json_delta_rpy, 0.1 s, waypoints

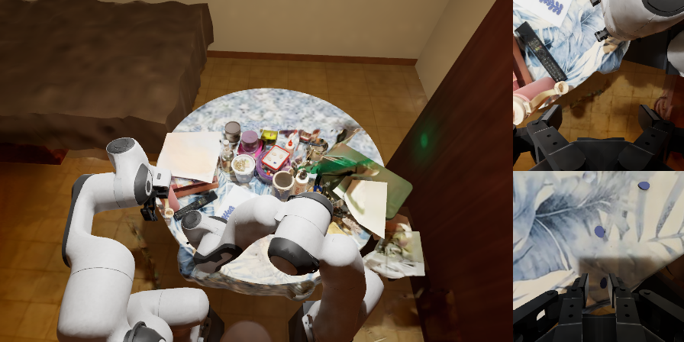R 267 211 50, 0 -1 -100, -87 -49 0, 23. L 324 344 357, -4 0 -100, -100 -1 4, 85. Camera -126 4 1250, 56 -1 -83, -2 -100 0

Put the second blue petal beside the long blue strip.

{"right": {"position": {"x": -11.2, "y": 3.7, "z": -2.9}, "rotation": {"roll": -0.1, "pitch": 0.2, "yaw": -2.8}}, "left": {"position": {"x": -0.5, "y": -0.7, "z": -0.7}}}
